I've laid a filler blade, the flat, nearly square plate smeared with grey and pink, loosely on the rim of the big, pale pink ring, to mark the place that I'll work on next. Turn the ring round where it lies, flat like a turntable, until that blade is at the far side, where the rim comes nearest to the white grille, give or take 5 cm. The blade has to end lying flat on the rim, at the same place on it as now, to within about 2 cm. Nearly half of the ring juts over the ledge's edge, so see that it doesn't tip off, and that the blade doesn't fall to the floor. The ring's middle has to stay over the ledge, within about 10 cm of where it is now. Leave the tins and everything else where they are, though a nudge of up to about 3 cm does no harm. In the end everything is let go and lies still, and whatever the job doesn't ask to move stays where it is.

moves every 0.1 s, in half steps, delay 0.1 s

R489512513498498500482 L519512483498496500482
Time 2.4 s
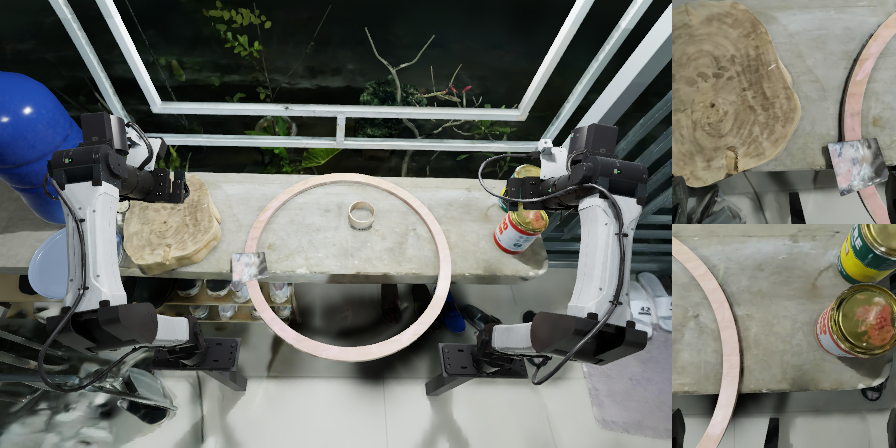C558 R605658369502588547600499497098 L409660370504586551600496497098

R476524527494496500482 L536522466496492498482
R468538538492494498491 L551528453496488498491
R467546542490496497500 L551522449498482498500
R469546542490498497500 L551524449498478496500
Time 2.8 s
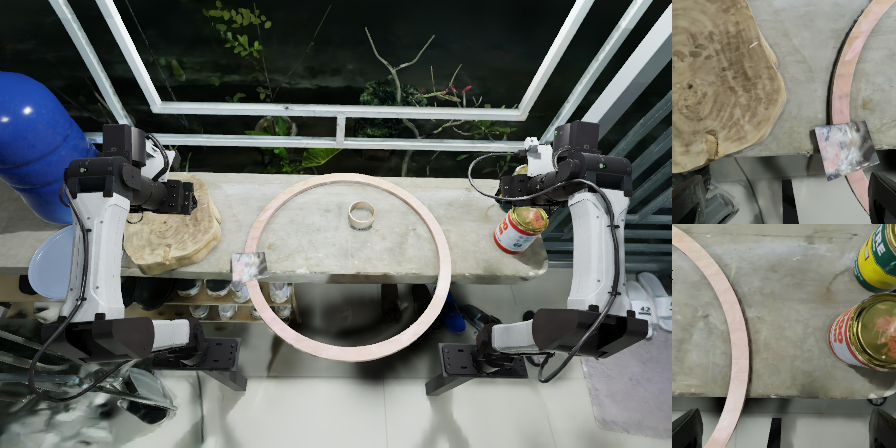C558 R600662373499589545600500502081 L417665364505589546600495497081

R471544540490498495500 L547530451496476496500
R471546540490498495500 L545534451496472496500
R473546540488496495500 L545534451496470496500
R473548540488496495500 L543534451494468496500
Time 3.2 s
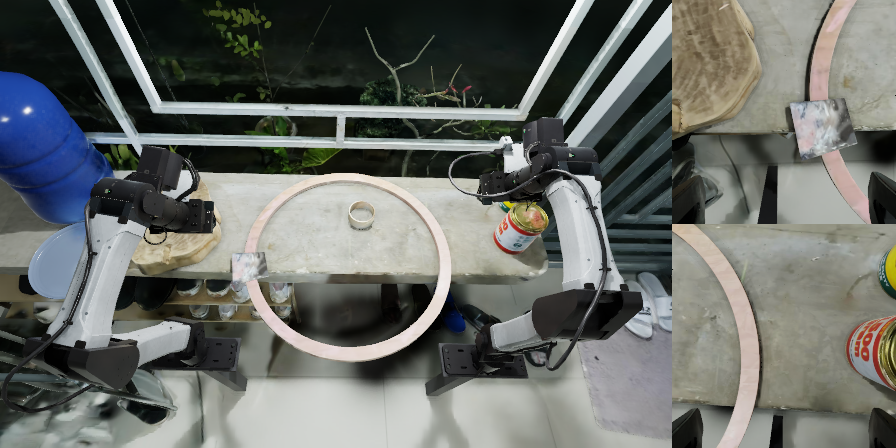C558 R594669380498592539600499507081 L427671355504590543600495502081

R473548542488494495500 L541536450494466496500
R471544540490494495500 L541538452494466496500
R471544540490494493500 L541540452494464496500
R471542542492492494500 L539540454494462496500
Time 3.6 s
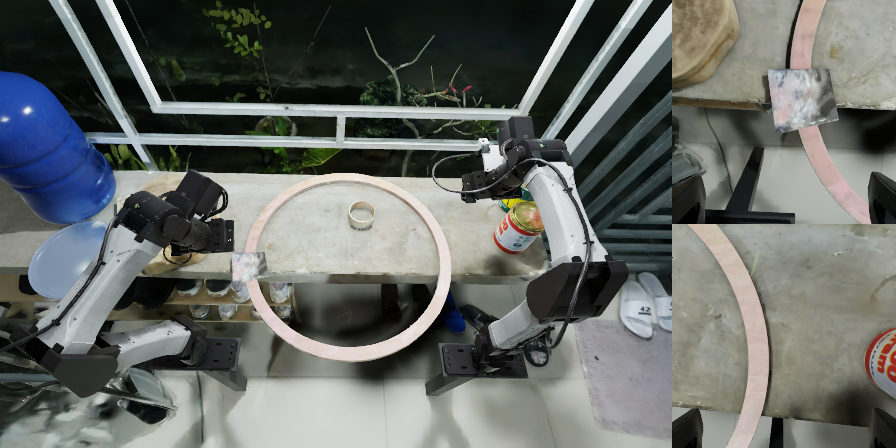C558 R588678386497595531599499512081 L437679346502593537599495510081

R471542544492492494500 L539542454494460494500
R473540544492490496500 L541546456492460494500
R473536544494490496500 L541550458490460495500
R473534546494488496500 L543550459490460493500
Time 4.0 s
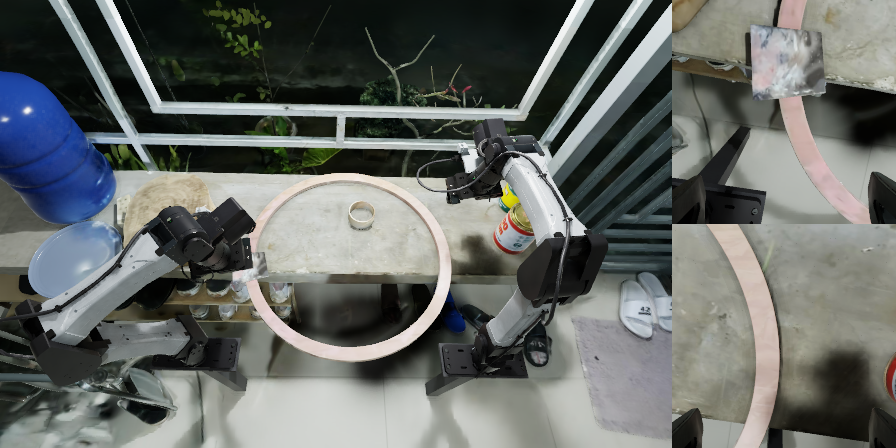C558 R583688391498597522599499517081 L445686338499595532597494522081

R473538544492486496500 L543554461488458493500
R473544544490482493500 L544558463489456491500
R475544541490482493500 L544556463487458489500
R476552537488480495500 L543562461483458489500
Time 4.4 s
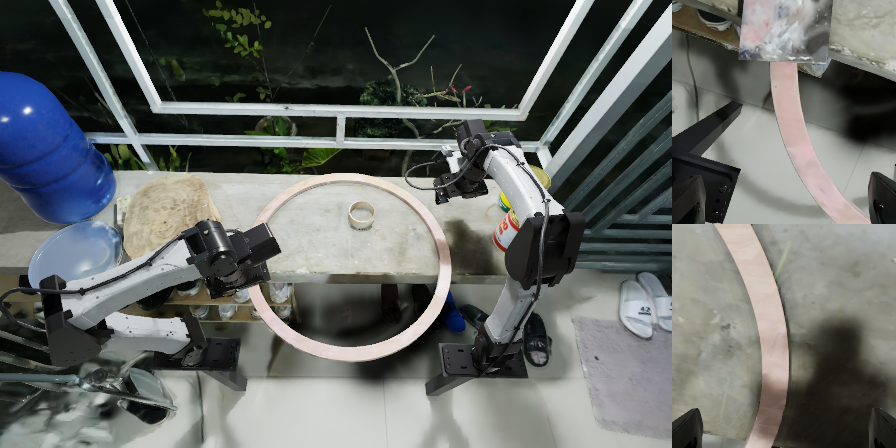C558 R579697397498599514597499523081 L452696332495597525593496537081

R476556535486478495500 L543566461481458489500
R480546527486480495500 L532556466483464491500
R481552523484476495500 L528558466479462491500
R483558523482474495500 L528564468477460491500
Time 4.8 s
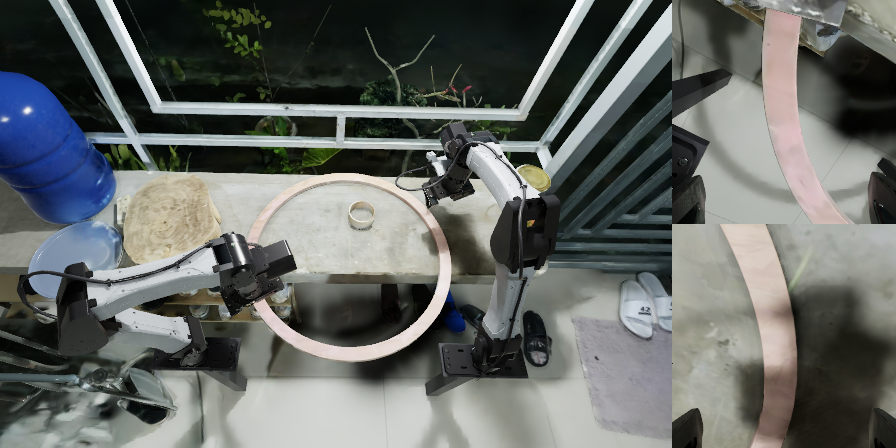C558 R576708401499600505595499532081 L458706327495599516584495554081

R487542519488478497500 L520550473480470493500
R489552513492482498500 L516556475482472495500
R491552513496486500500 L517560481484476493500
R491552509496490500500 L511560481484478495500
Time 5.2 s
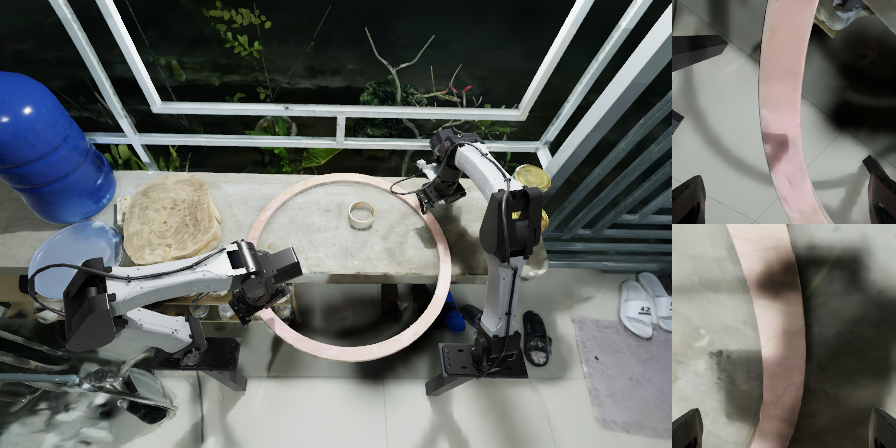C558 R574717403501600497592500540081 L462715324498600507575497566081

R494558502494492498500 L505552484488486499500
R496554496494494498500 L505544488494490498500
R496546496496494498500 L502542492496494500500
R496540496496496500500 L500536494
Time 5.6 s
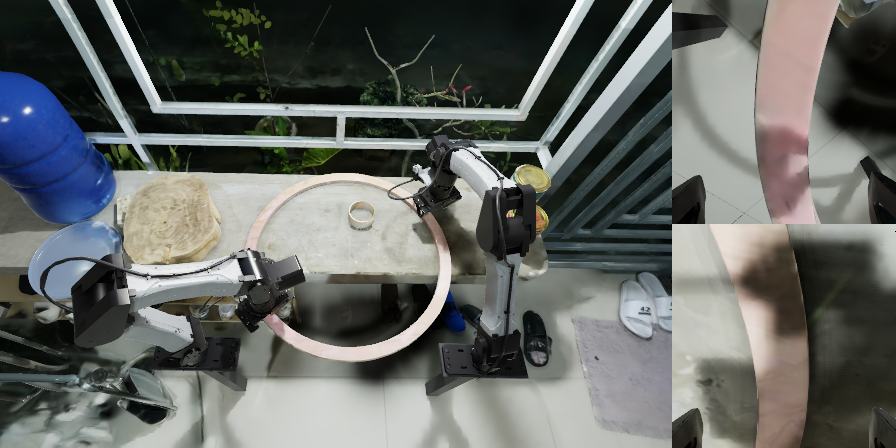C558 R574724404501600497591500542081 L463724323499600503571499571081

R496536494496496500500 L500530494
R498532494 L502524496
R498528496 L502520496
R498528496 L502520496
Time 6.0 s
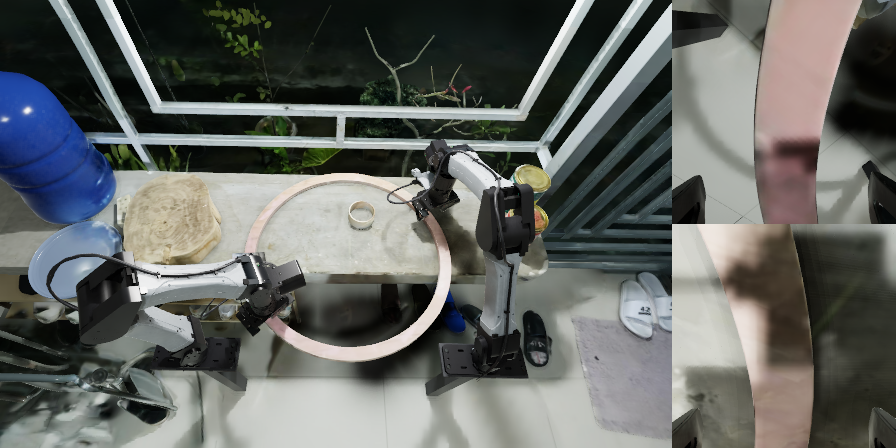C558 R574727404501600497591500542081 L463729323498600503570500571081

R498528496 L502520494
R498530494496496498500 L502520494
R498524496 L502514494
R498520496 L502508494
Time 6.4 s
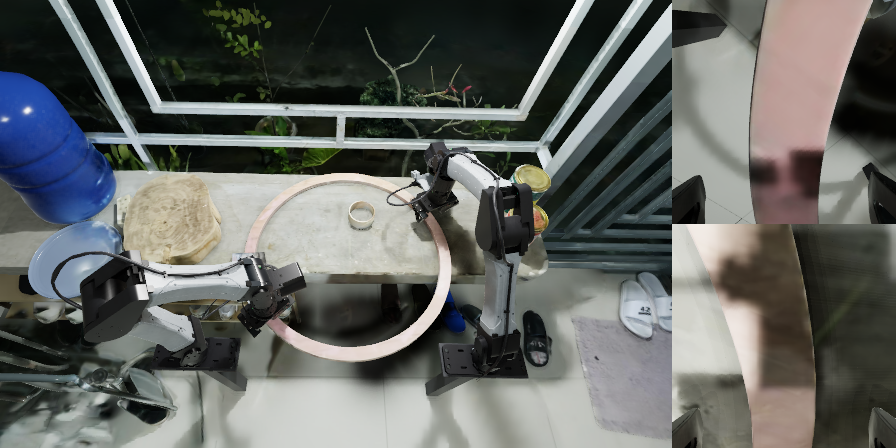C558 R574729404501600497591500542081 L463732323498600502570500572081

R498516496 L502504496
R498514496 L504502496
R496514496 L502502496
R498512496 L502502496
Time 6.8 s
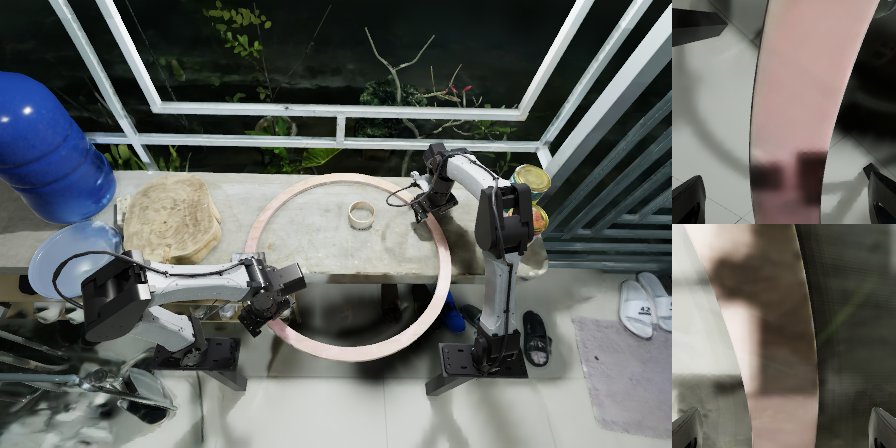C558 R573730404501600496591500542081 L463732322498600502570500572081

R498508498
hold
hold
hold
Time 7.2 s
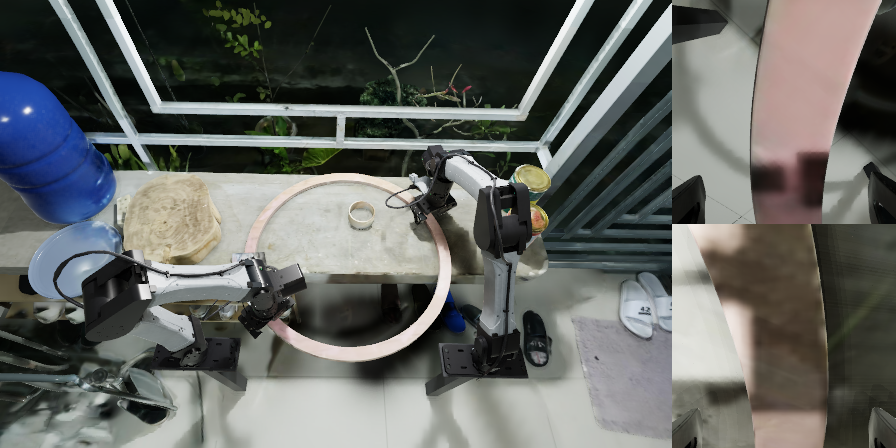C558 R573732403502600495590501544081 L463732322498600502569500572081

hold
R502500500500500500460 L500500500500500500460
R502500500500500500460 L500500500500500500460
R502500500500500500460 L500500500500500500460
R502500500500500500475 L500500500500500500474
